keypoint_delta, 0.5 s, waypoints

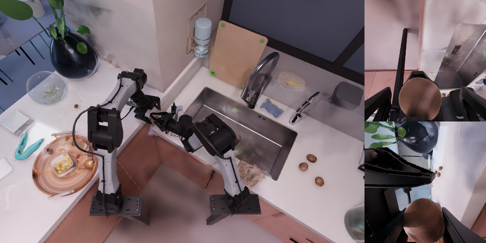R -130 865 512, -88 3 47, 5 100 3, 40. L -129 861 518, 40 91 -13, 46 -8 89, 81. Camera 968, 1 87 49, 100 -1 0

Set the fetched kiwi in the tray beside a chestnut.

R499497500501500498500490500 L500503499501500499498497491
